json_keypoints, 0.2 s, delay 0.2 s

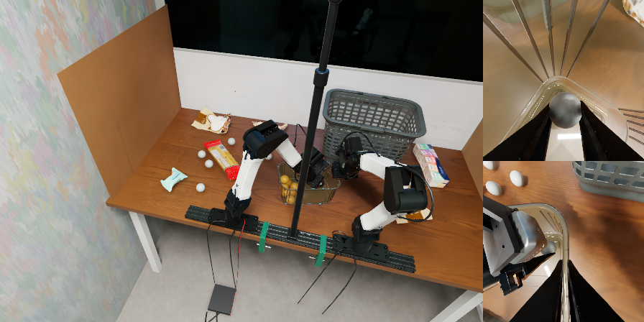R 282 -136 122, 47 25 -85, 27 -95 -13, 7. L 291 -75 45, 40 -50 -77, -68 -72 12, 34. Camera -691 41 1022, 71 18 -68, 25 -97 0
{"right": {"points": [225.7, -166.0, 223.4, 278.5, -122.9, 123.7, 285.9, -148.7, 120.2]}, "left": {"points": [243.6, -14.9, 137.1, 272.9, -94.8, 48.3, 309.7, -55.6, 41.7]}}

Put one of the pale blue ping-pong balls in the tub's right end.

{"right": {"points": [225.8, -166.4, 221.6, 277.9, -127.4, 120.3, 283.3, -146.5, 117.8]}, "left": {"points": [241.2, -18.5, 137.2, 266.5, -104.5, 50.6, 312.3, -56.0, 41.9]}}
